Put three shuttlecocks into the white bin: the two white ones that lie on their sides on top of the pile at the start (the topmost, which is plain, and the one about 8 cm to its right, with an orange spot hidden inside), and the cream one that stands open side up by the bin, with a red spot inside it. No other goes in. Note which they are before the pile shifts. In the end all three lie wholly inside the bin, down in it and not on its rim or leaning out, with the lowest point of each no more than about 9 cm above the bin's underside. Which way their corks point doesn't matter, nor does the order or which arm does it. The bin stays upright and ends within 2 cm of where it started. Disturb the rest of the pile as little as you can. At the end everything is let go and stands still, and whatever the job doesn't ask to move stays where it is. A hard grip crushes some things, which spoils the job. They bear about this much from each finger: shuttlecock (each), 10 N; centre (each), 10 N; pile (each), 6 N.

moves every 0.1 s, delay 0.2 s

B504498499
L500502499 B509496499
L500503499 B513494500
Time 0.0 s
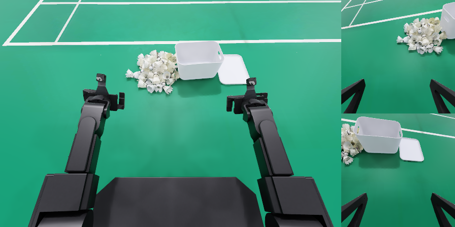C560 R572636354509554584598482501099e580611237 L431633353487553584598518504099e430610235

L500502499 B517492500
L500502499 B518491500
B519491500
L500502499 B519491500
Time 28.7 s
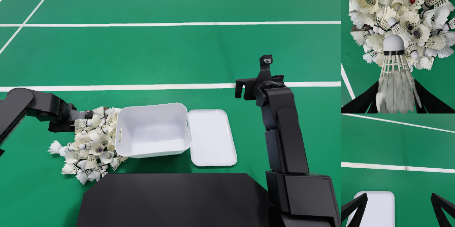C560 R573612347511554583598483499099e579609233 L401645317487598512513514402046e381575246

L526502502500501501500
L535500507502502498500
L532501506502502498500
L528500505501502499500
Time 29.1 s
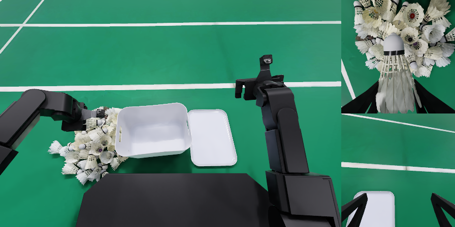C560 R573612347511554583598483499099e579609233 L410645318489598514514515402046e384578247

L531501505
L539501506502502499500
L532501506502502498500
L528499506
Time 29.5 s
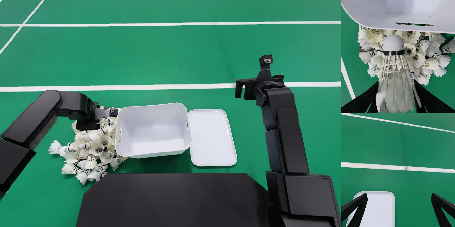C560 R573612347511554583598483499099e579609233 L425646319491598515513516402046e391584249

L530500506501501500500
L541500508502502498500
L530498508502502499500
L528496510503501499500
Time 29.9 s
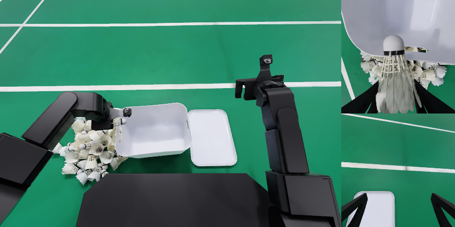C560 R573612347511554583598483499099e579609233 L437647319492599515513516402046e397589252

L530496511503501500500
L540496511503502499500e517505519
L530496510503502499500e510500517
L525496510502503500500
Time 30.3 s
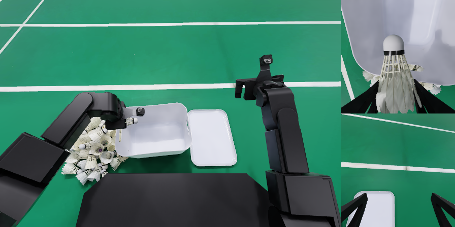C560 R573612347511554583598483499099e579609233 L448647321494598517513517402046e403593254

L529497510
L540499510502501499500
L528500509
L522503509502501501500e512499515
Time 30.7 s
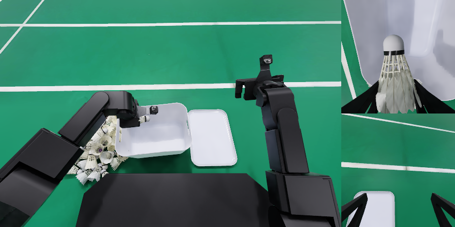C560 R573612347511554583598483499099e579609233 L464646322499598519512519403046e410595259

L525505511503500502500e515499518
L530507511502501502500
L525506507
L512518507501501502500
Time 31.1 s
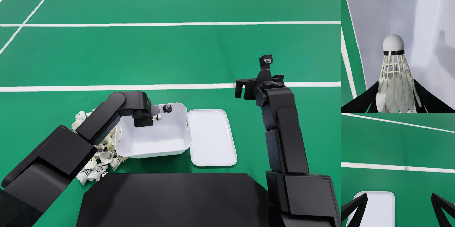C560 R573612347511554583598483499099e579609233 L473646324499598521512521403046e416596262

L505530509503500502500
L505539505
L505527502
L500528501499501502500
